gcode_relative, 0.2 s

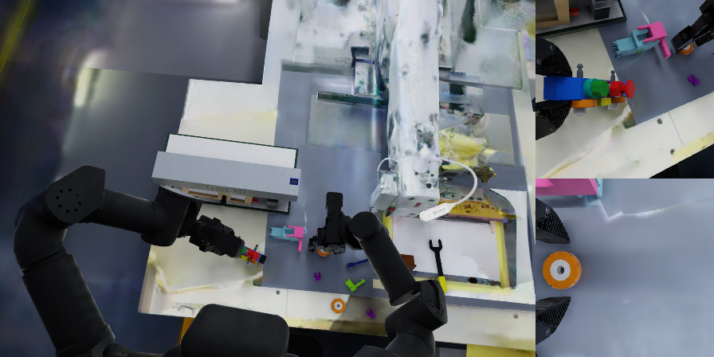R 401 -208 18, 1 0 -100, 0 -100 0, 60. L 357 91 167, 8 -32 -95, -93 33 -19, 26. Camera 62 -41 1441, 37 2 -93, 9 -100 1

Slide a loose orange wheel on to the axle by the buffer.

T1 G91 G1 X0.2 Y0.1 Z-4.3 A0.0 B0.0 C0.0 S60.4
T2 G91 G1 X0.0 Y0.0 Z0.0 A0.0 B0.0 C0.0 S0.0
